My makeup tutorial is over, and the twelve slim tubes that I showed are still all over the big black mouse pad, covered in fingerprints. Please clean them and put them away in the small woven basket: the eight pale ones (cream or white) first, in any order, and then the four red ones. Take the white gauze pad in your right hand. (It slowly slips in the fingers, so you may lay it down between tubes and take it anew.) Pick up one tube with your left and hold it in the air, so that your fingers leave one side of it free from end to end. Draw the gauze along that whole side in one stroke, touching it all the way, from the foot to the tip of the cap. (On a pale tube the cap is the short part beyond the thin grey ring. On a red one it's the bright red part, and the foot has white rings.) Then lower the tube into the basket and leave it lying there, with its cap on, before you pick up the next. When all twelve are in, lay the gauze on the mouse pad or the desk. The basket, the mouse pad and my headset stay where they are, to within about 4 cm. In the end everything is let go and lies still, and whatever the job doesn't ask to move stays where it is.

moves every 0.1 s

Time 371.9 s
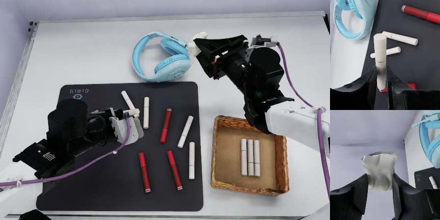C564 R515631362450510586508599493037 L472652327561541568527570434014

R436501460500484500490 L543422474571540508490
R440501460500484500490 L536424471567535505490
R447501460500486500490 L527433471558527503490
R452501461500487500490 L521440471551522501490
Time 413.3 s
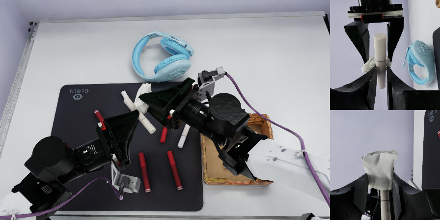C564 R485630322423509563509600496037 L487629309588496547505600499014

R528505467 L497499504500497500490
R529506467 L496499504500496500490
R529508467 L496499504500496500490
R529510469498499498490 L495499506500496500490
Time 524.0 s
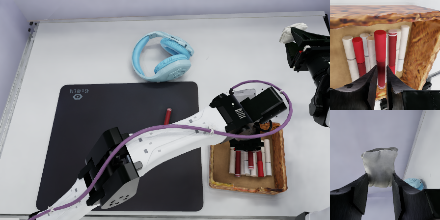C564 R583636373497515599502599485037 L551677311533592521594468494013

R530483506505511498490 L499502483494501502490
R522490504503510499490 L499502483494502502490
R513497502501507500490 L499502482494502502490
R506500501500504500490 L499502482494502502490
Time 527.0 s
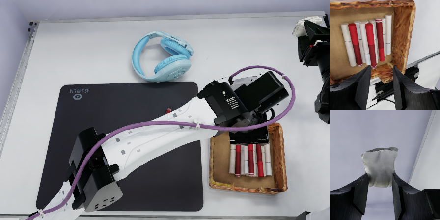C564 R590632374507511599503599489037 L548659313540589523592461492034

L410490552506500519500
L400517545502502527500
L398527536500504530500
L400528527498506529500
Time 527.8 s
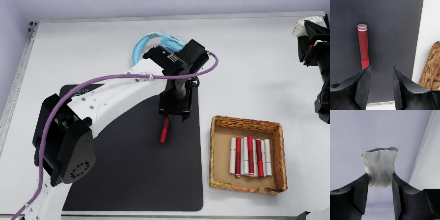C564 R590632374507511599502599489037 L497677334500599517600502491034

L468525502501506508500
L486508504504505503500
L492499505505503501500
L493493504504502501500
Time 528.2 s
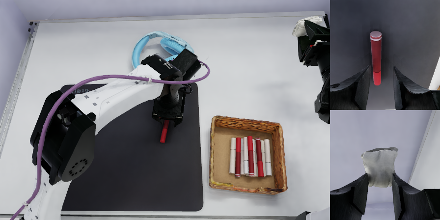C564 R590632374507511599502599489037 L494684334498599516599504488034

L492491503503501502500
L491490501503501502500
L490490501502501502500
L491491500
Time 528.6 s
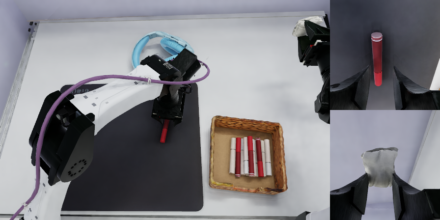C564 R590632374507511599502599489037 L493683335497598518599505487034

L493492500
L494496499
L495501499
L496503498
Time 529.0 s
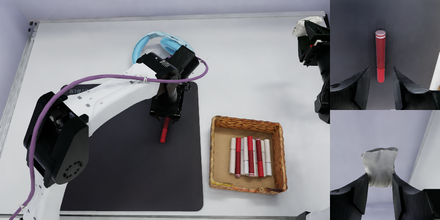C564 R590632374507511599502599489037 L492680335498598520599505487034

L497503497
L499503497
L499503498
L500502499
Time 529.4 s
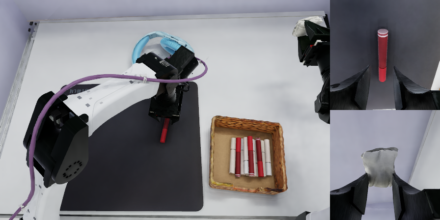C564 R590632374507511599502599489037 L491680335497598519599506487034

L501502499
L501502500
L501502500
L501502500
L501502500
L501502500
L501502500
L501502500
L501502500
L501502500
L501508499500501500500
L501515498500502500500
L501518498
L502517499
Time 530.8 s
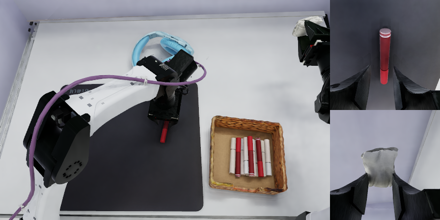C564 R590632374507511599502599489037 L490683334495598518599507486034

L505511502
L505508503
L505506502
L504506501
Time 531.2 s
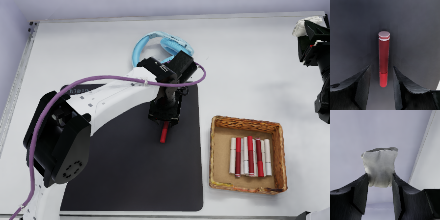C564 R590632374507511599502599489037 L491684334496598519599506486034

L503506500
L503506500
L503506500
L502505499
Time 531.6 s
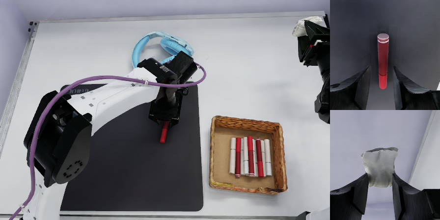C564 R590632374507511599502599489037 L491685335497598520599506486034

L502504499
L501501499
hold
hold
hold
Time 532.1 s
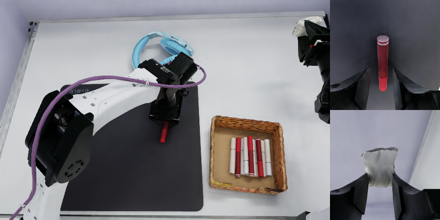C564 R590632374507511599502599489037 L491686335497598519599506485034

R489500501500498500490 L501499499500500500466
R478500501500496500490 L501499500500500500466
R451500502500490500490 L500499500500500500478
R428500501500484500490 L500500500500500500488
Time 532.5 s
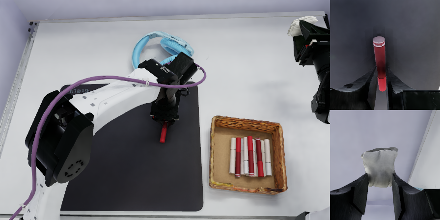C564 R584632375502511599503599489037 L491686335497598519599506485013

R409500497500480500490 L500489501500499499488
R405500493500479500490 L501477501501498498488
R406500487500479500490 L505454507508488486490
R408500482500480500490 L509430514516478473490
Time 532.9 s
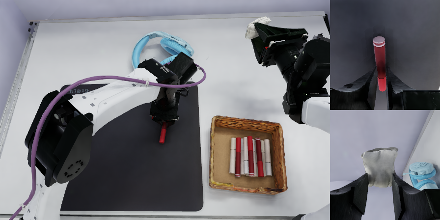C564 R554632374480511597505599490037 L491685334498598519599505488013

R410499476500480500490 L509412517524468457490
R411499472500480500490 L508400522530461445490
R415499467500480500490 L503402520531460436490
R419499464500480500490 L502408517530462431490
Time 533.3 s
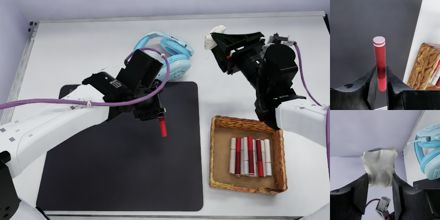C564 R526632367458511590507599492037 L487664332526586544592464516013

R425499461500481500490 L495414504528468427490
R430499460500482500490 L489410495528473425490
R436499459500484500490 L483409485528480427490
R441499459500485500490 L479407478529486430490
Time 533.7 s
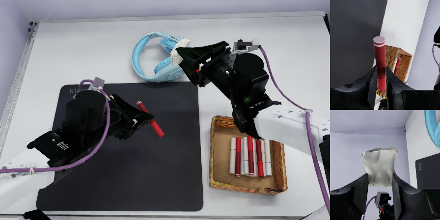C564 R504632355441511580508599493037 L480653325551552568549417526013

R448499460500486500490 L482417479526492442490
R453498461500487500490 L485428480522496453490
R459498463500488500490 L492440490517499468490
R463498464500489500490 L496452496513500478490
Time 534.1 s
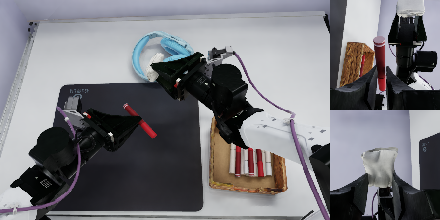C564 R489632344430510571509599494037 L476642320560521577513402516013

R467498467500490500490 L498462500510500486490
R471499469500491500490 L498471500508500490490
R476498472500492500490 L498477500506500492490
R479498474500493500490 L497480500506500493490
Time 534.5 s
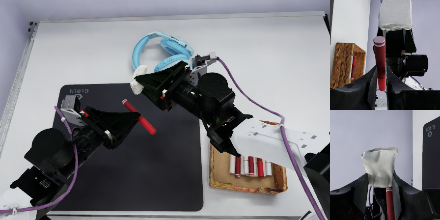C564 R480632336424510564510599495037 L477637320561514578507401512013

R484498480500494500490 L497482500505500494490
R487499483500495500490 L498487500504500496490
R490498486500496500490 L499492499502500498490
R490498487500497500490 L500497499
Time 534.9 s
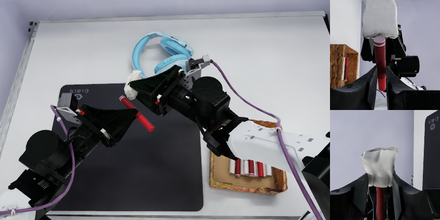C564 R477632333422510562510599496037 L476633320562508578502400508013

R492498489
R494498491 L500502500
R496498494 L501503501
R497498494 L501503501
R497499494 L501503501
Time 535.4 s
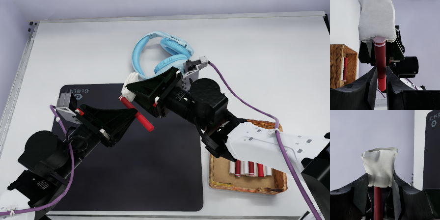C564 R476632331421510560510599496037 L476632320562507578502400507013

R497499494 L501503501
R498499496 L501503501
R499499497 L500503501
R499499497 L500502501
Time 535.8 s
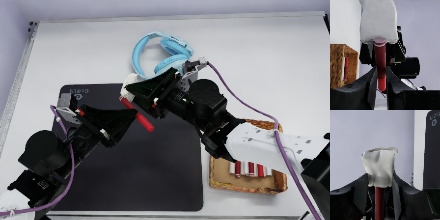C564 R476632331421511560510599496037 L476633320562508578502400508013

R499499497
R500498498
R500498498
R500498498
R500498498
